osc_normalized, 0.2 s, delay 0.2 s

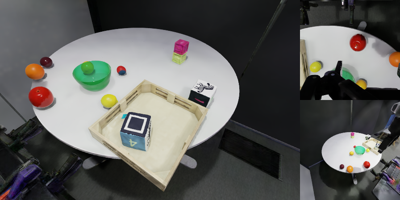R 317 153 329, 4 -6 -100, 2 100 -6, 88. Camera 246 -426 462, 59 37 -72, 55 -83 2

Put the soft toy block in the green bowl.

[0.099, -0.287, -0.087, 0.011, 0.011, 0.069, -1.00]
